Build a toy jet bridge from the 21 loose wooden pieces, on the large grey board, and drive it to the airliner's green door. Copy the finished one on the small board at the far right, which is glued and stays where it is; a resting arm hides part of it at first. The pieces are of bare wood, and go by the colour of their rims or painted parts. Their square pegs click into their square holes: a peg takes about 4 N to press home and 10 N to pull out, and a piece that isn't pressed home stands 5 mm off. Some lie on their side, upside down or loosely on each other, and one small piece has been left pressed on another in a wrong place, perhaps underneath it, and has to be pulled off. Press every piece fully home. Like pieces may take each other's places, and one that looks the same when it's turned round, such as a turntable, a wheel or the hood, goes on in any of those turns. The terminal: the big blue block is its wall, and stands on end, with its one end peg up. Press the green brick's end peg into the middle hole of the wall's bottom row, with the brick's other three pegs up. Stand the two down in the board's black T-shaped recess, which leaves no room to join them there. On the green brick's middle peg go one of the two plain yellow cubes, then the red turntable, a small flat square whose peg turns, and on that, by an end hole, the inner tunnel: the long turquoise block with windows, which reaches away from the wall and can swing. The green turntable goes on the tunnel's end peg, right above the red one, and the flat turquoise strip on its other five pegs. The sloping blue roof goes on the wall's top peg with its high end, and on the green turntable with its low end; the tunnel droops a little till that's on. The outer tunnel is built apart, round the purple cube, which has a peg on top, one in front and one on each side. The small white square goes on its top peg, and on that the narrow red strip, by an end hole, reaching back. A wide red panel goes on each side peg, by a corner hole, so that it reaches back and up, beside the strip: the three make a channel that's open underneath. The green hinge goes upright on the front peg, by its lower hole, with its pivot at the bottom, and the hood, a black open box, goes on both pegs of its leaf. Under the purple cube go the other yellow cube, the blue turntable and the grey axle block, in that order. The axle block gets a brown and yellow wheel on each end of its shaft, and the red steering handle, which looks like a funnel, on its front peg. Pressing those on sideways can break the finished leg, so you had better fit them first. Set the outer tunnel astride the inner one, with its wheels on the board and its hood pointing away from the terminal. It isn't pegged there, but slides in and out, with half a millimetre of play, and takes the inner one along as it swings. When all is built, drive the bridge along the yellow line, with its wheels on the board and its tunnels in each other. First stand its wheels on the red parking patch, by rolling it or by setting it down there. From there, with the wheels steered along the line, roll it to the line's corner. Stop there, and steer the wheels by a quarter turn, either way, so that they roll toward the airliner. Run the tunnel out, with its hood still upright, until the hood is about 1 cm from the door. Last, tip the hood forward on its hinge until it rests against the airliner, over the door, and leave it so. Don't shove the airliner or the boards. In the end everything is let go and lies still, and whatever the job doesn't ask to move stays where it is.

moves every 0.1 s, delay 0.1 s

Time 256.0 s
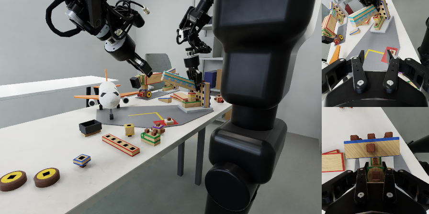C517 R549550483523597505475501597033e558429465 L489515415540557572567535435050e470437325

R499502499500493498490
R499502499501493498490
R499502498501493500490
R499503498501494502490
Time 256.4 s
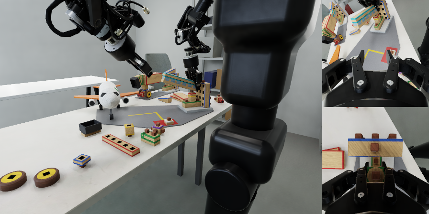C517 R549550484525596509466500594032e557429464 L489515415540557572567535435050e470437325

R500502497499500502490
R499502497498505501490
R499502497498506500490
R500502498499504500490
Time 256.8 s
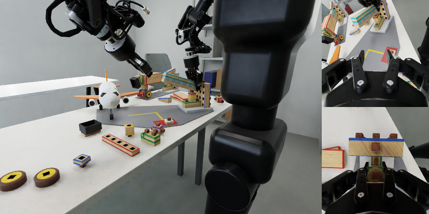C517 R549550483524597508468500595032e557429464 L489515415540557572567535435050e470437325

R500502498
R500502498
R500502498
R500502498
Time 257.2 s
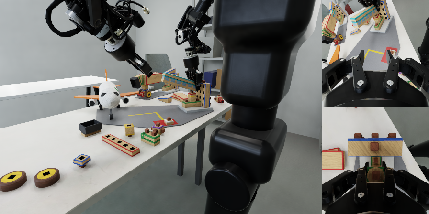C517 R549550483524597508470500595032e557429464 L489515415540557572567535435050e470437325

R500502498
R500502498
R500502498
R500502498
R499502498
R499502498
R500502498
R500502498
R499502498
R500503499499500499490
R501504499500500498490
R501507499501501499490
R501509498502501500490
R501509498500500501490
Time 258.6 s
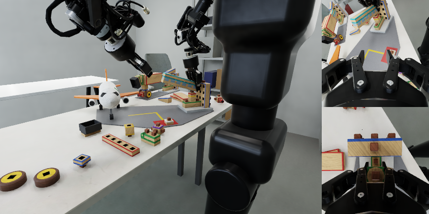C517 R549551483526596508471499596032e557430464 L489515415540557572567535435050e470437325

R500509499497499502490
R500508499496499500490
R500508499497498497490
R500507499500499497490
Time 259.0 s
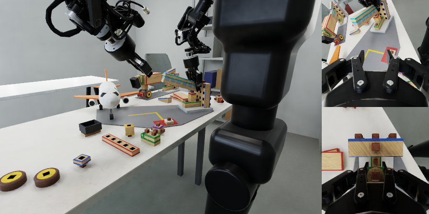C517 R549551483527596506469502595033e557430464 L489515415540557572567535435050e470437325

R500507498502499498490
R500507498501500500490
R500508498500500502490
R500508499
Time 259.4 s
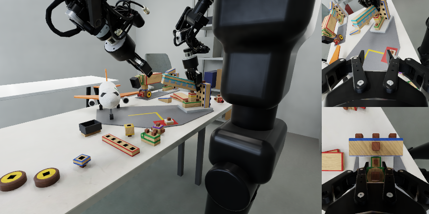C517 R549551483527596508470501595033e556431463 L489515415540557572567535435050e470437325

R500507499
R500507499
R500507499
R500507499
R500507499
R500507499
R500507499
R500507499
R500507499
R500507499
R500507499
R500507499
R500503499500500499490
R500499500500500497490
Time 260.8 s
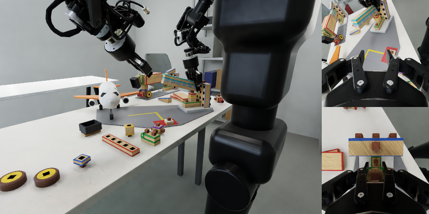C517 R549551483528596508470501595033e556431463 L489515415540557572567535435050e470437325

R500500500500500498519
R500500500500500500519
R501501500500500500517
R502500500500501499505
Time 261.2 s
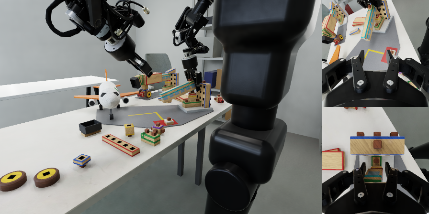C517 R548551483528596508469501595049e555431463 L489515415540557572567535435050e470437325

R502500500
R503501499
R503501499
R499482499
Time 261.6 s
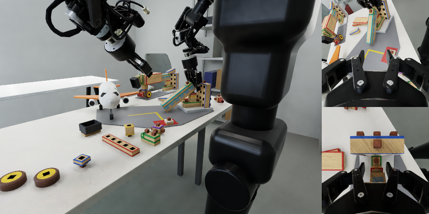C517 R549551483529595508470501595050e556429462 L489515415540557572567535435050e470437325

R495463499
R490458500499499507460
R490462499496498514460
R492472498494498517460
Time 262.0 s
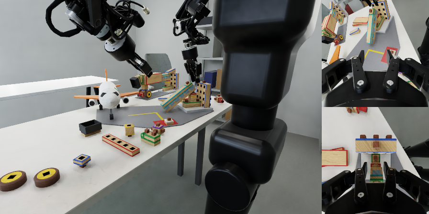C517 R546537482521598506468501595020e561420462 L489515415540557572567535435050e470437325

R492481498494498518479
R496494498496499512494
R499502499498500506500
R500507499499500504500
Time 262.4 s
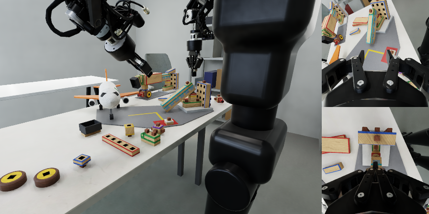C517 R543534481503600501465500594000e571412466 L489515415540557572567535435050e470437325

R500507499499500503500
R500505499498500502500
R500503500
hold
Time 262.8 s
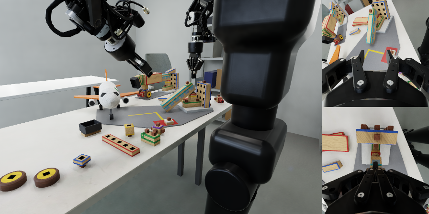C517 R543536481500600499465501594000e572413467 L489515415540557572567535435050e470437325

hold
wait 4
R500503500
R500506500
R500507500
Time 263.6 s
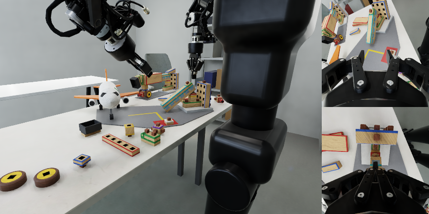C517 R543537481500600499465501594000e571414468 L489515415540557572567535435050e470437325

R500506499
R501505498
R501504498
R502504497
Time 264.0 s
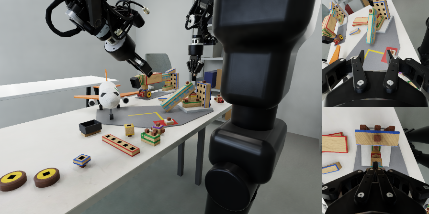C517 R543539481500600499465501594000e571415468 L489515415540557572567535435050e470437325

R502503497
R501501498
hold
hold
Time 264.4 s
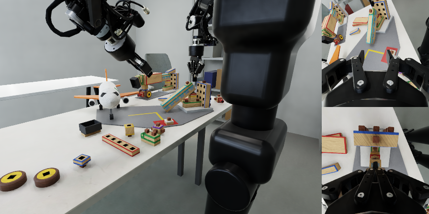C517 R544540481500600499465501594000e571415468 L489515415540557572567535435050e470437325

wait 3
R498497500
R496493501
R493487501502501498540
R491483501504501496540
R488492498504501495540
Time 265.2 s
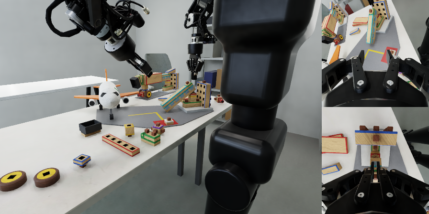C517 R541535481504600502467500594034e568415466 L489515415540557572567535435050e470437325

R489502498503501495529
R492508496502500495517
R494507497501500496508
R494506497501501497500
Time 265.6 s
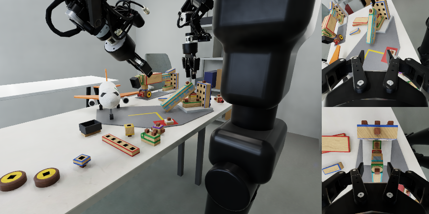C517 R539537480511599504468500595056e563417462 L489515415540557572567535435050e470437325

R494505498502501497500
R495505498502500497500
R495505498501500497500
R497503498
